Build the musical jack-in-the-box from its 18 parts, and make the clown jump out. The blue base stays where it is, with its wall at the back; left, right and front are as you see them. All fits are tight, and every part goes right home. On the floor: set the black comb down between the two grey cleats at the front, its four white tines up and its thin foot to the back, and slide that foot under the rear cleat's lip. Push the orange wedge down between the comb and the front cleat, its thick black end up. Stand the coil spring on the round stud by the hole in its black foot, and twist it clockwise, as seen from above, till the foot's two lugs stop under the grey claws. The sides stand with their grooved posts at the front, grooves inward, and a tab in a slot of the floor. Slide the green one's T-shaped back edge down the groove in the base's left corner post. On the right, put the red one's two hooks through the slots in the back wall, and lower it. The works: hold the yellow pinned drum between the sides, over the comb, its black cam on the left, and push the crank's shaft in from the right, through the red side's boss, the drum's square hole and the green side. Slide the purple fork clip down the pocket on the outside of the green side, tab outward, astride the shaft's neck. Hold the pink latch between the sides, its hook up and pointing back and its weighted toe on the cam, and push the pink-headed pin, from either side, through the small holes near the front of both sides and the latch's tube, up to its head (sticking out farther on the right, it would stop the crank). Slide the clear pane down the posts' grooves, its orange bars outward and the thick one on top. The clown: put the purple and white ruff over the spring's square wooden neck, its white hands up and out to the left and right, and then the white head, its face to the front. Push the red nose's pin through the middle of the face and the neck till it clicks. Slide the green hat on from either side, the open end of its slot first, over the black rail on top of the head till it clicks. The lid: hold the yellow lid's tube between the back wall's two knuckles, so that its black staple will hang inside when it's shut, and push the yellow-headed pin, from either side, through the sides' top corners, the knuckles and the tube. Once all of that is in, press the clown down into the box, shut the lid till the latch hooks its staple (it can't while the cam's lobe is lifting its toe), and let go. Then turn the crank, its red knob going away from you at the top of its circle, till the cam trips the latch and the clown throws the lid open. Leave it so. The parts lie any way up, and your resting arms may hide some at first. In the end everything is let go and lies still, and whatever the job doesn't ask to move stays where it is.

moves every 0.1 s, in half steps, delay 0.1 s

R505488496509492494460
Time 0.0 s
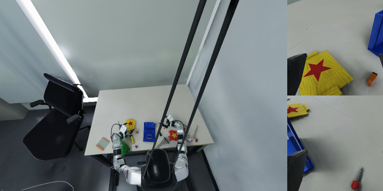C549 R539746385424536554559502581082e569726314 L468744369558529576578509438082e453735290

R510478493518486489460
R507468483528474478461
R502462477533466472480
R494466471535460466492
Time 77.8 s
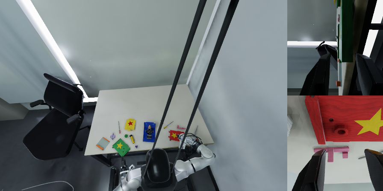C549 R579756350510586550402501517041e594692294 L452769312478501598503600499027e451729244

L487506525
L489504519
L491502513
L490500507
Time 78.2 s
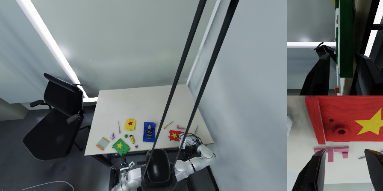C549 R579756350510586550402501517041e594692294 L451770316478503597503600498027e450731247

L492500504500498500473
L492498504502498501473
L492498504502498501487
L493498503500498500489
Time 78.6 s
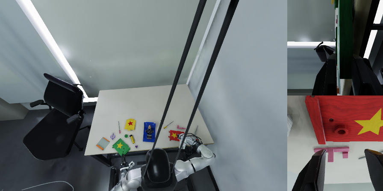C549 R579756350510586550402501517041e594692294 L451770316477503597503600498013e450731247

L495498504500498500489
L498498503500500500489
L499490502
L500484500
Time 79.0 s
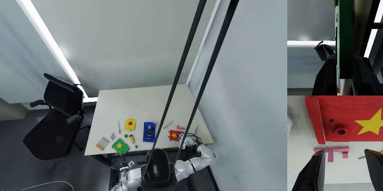C549 R579756350510586550402501517041e594692294 L450770317477503597503600498013e450731247

L500470500
L500462503
L500448503
L500438503
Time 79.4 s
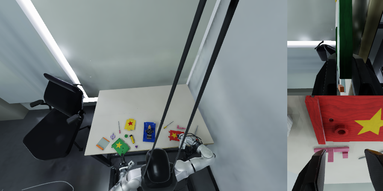C549 R579756350510586550402501517041e594692294 L450765316477504597503600497013e448727246

L502454504
L501474506
L499490504
L500496503
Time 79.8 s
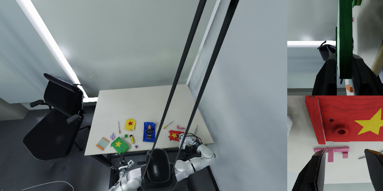C549 R579756350510586550402501517041e594692294 L450759317476504597503600497013e447723245

hold
hold
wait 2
R485496504496494509518 L500480490506510499490
R470492508491488519518 L498464479511520495490
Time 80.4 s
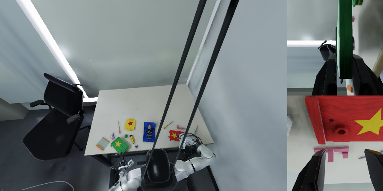C549 R579756350509586550402501517045e594692295 L450759316477503597503600497013e446722245

R447486508486480532510 L519450501515536486490
R430482508484476543500 L536442531516548477490
R422480502482476549500 L560446561511554478490
R420478498482476551500 L570454573505554479490
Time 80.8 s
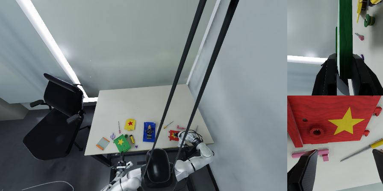C549 R570754352487589543402482507059e593692297 L454750318501497600509600503013e442714249

R420474494483478554500 L580458580499552487490
R419470493484480555500 L581460579496552495490
R421466492484482555500 L580460578493548507490
R421462492483484557500 L578458576492546514490
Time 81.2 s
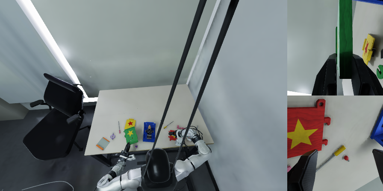C549 R556751351454584530412453499059e591694302 L469741333534494594516599501013e438712260

R428460494485486558500 L574452576493542527490
R430458494485488558500 L569448575494538535490
R436458493485492558500 L561440569495532544490
R442458495485494558500 L555436567498526550490
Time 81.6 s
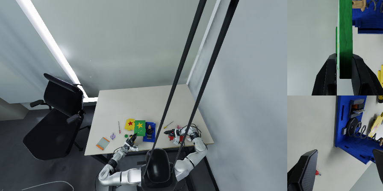C549 R544745350427566518433426498059e588697307 L484731347558504581498600497013e437714272

R448460497485496558500 L546430559500518554490
R453460500485496558500 L540428551500514557490
R467470501486498547500 L529434541503506561490
R479478502487500538500 L525436533504502560490
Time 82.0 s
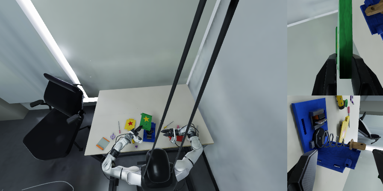C549 R534739349408538510462408506059e584702311 L495718357565524572463593502013e440712286

R490486500494502522500 L517444525506496559490
R494490501497500510500 L512448521510492561490
R497492500 L504456515511488560490
R497492500 L503460510514486559490
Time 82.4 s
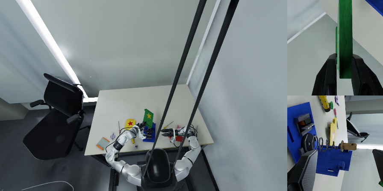C549 R533738349404527510474404510059e583705312 L500709360553544573431572507013e445705298

R496494499 L495474504515484558490
R496494499 L493480500516484559490
R496496499 L489498492518486557490
R497496500 L488510486519488559490
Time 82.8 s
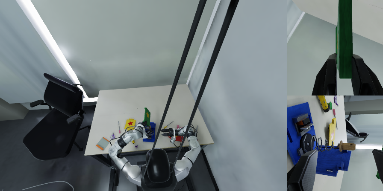C549 R533737349404526510475404510059e582705312 L500706360529554579409541505013e450699304

L482540467514494555490
L481560454512500551490
Re499488502 L485560452509504536490
Re499488502 L489546460505506524490
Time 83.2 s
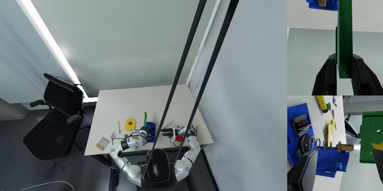C549 R532736349404526509475404510059e582705313 L497717353510557582401507507013e450700304

R501504498 L494514481506502509490e491494489
L495494496506500502490e495486494
L498490506
L500488507
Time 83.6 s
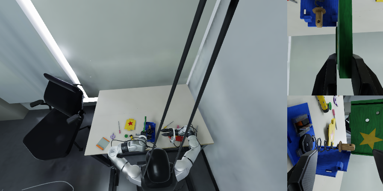C549 R532737349404526509475404510059e582704313 L496722348508556582401500510013e448701302

L500488507
L498488506
L498488506
L499490504
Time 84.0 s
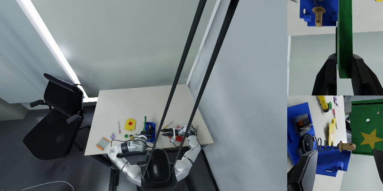C549 R532737349404526510475404510059e582704313 L496722348508556582400500510013e448700302

L499492504
L500496503
hold
hold
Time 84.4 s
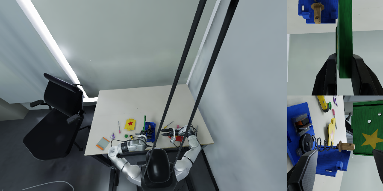C549 R532737349404526510475404510059e582704313 L496721349508555583400500509013e448700302

hold
L500506497
L501510496
L499514494502498501490
L498514496
L498516496
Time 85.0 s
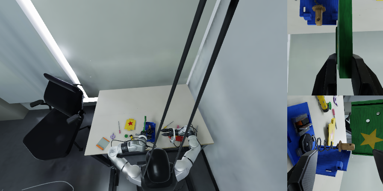C549 R532737349404526510475404510059e582703313 L496722348508555583400501509013e448701302

L498516496e498494496
L498512496e498490496
L497508498
L498506499
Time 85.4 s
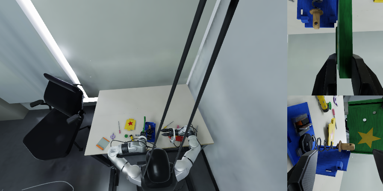C549 R532737349404526510475404510059e582703313 L496724348507555583400500508013e448701302

hold
hold
hold
hold
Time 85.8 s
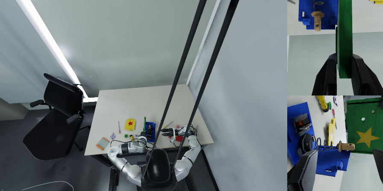C549 R532737349404526510475404510059e582703313 L496725348507555583400500508013e448701302

hold
hold
L500504500
L501508498
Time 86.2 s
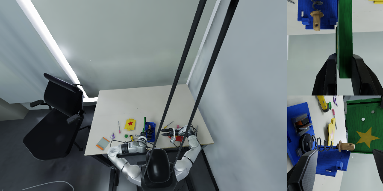C549 R532737349404526510475404510059e582703313 L496725348507555583400500508013e448701302

L501512498
L501512498
L503512500
L504512498
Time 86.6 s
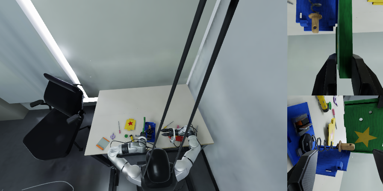C549 R532737349404526510475404510059e582703313 L495726348506554584400500507013e448701302

L506508499
L504504498e500494500
L503504500e500492500
hold
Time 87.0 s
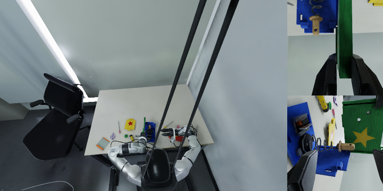C549 R532737349404526510475404510059e582703313 L496727348506554584400500507013e448702302

L501504498
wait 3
L501502498
L501506498
L501510498
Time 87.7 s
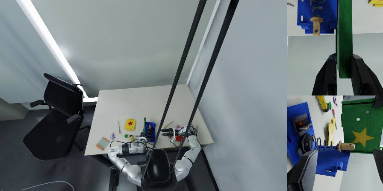C549 R532737349404526510475404510059e582703313 L496728348506555584400500507013e448701302

L500512500
L502512501
L500512500
L500514500
